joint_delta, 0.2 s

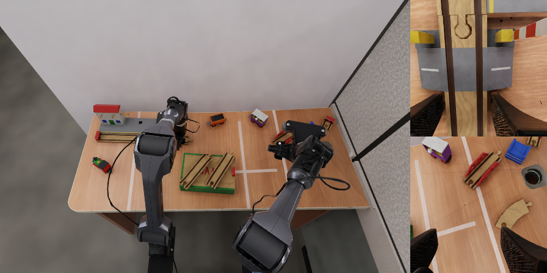R joints -37 64 -53 13 59 -27, 227 -273 199, 44 -11 -89, -23 -97 0, 67. L joints -8 119 -80 4 56 -97, 389 111 12, 0 7 -100, 100 -6 0, 50. Camera -130 13 921, 50 -1 -86, -2 -100 0

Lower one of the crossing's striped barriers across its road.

R500500500500500500499 L498485491499522496501
